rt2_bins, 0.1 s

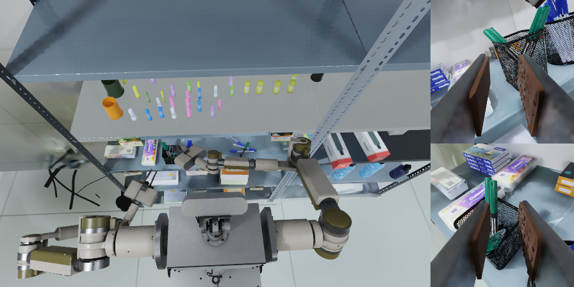R 506 183 148, 62 63 -47, 65 -74 -14, 22. L 399 314 93, 92 -40 -1, -38 -87 -30, 21. Camera -111 4 1361, 47 -2 -88, -4 -100 0

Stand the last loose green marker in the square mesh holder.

0 127 127 128 128 128 128 193 128 128 128 128 128 128 189
